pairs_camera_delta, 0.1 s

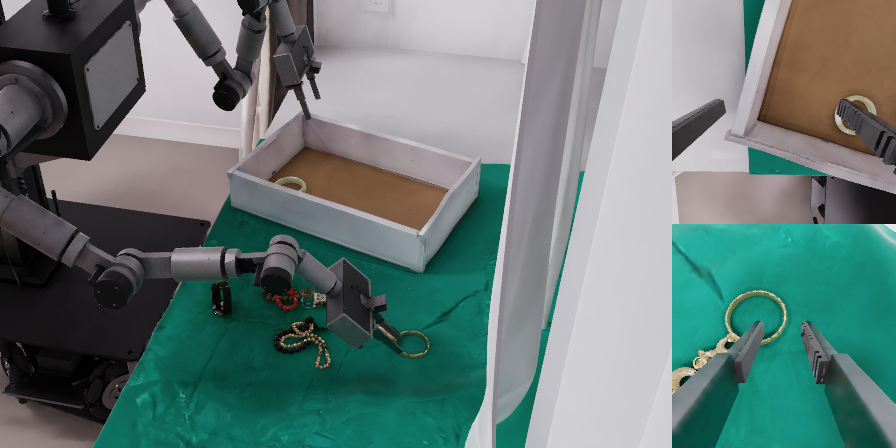R 115 224 1738, 67 59 45, 0 60 -80, 31. L -58 -291 2218, 29 80 52, -21 59 -78, 92. Camera 1275, 0 -80 -61

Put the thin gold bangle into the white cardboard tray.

R: position x=+2 y=-2 z=-3 rotation rx=-0.1 ry=+0.4 rz=-1.2 grip=-1 | L: rotation rx=+0.0 ry=-0.1 rz=+0.0
